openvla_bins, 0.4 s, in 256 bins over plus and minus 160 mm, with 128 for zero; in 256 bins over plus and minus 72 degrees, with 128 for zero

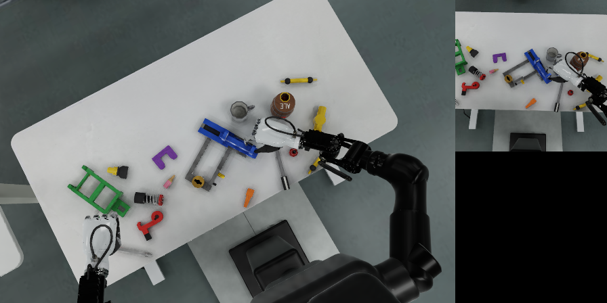R 76 -11 1342, -64 62 46, -77 -58 -28, 30, tips -67 132 180, -67 177 195, -65 125 143, -84 131 131, -103 137 120. L -294 200 1124, 31 -11 94, -14 -99 -7, 0, tips 39 123 193, 42 158 206, 45 124 155, 66 127 146, 87 134 139. Camera 1395, 0 -11 -99

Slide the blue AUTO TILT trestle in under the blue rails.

125 126 128 128 128 128 102 128 128 128 128 128 128 128 128 128 128 128 128 128 128 128 128 128 128 128 128 128 0 128 128 128 128 128 128 128 128 128 128 128 128 128 128 128
